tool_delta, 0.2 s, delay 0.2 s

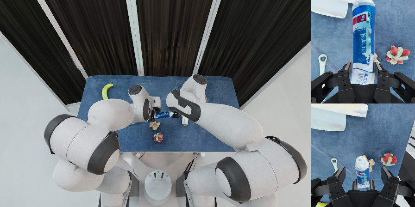R 103 924 466, -29 96 0, -1 0 -100, 67. L -17 1000 467, 26 96 2, 3 1 -100, 43. Camera 1139, 0 87 49, 100 0 0

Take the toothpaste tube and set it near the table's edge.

R488493534500499499501 L513495498498503503460
